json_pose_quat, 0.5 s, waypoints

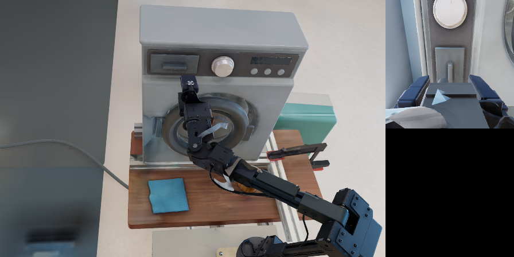R 282 171 427, 100 8 0, 0 0 -100, 47. Camera -206 246 922, 61 -13 -78, -7 -99 11
{"arm": {"position": [0.282, 0.171, 0.427], "rotation": [0.521, -0.520, 0.479, -0.478], "gripper": 0.047}}

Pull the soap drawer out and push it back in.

{"done": true}
